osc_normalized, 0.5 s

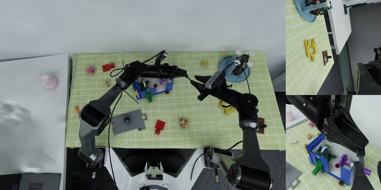R 312 -189 282, 61 69 -39, 74 -68 -5, 23. L 352 -140 273, 5 -96 -28, -19 -28 94, 11. Camera -4 -1 999, 33 5 -94, 0 -100 -6

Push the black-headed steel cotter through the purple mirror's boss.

[-0.002, 0.003, 0.004, 0.001, 0.001, 0.000, 0.51, 0.000, 0.000, 0.000, 0.000, 0.000, 0.000, 1.00]
